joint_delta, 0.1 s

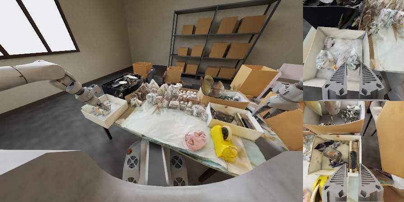R joints 69 -80 -163 -63 103 -70 0, 164 -685 180, 23 -10 -97, -41 -91 0, 48. L joints 8 84 80 -100 -79 62 -10, 302 414 123, 39 -15 -91, -35 -94 0, 54. Base. Camera -234 23 587, 81 0 -58, 0 -100 -1

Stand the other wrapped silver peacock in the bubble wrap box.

R500500500500500500500502 L530497519506501456509489
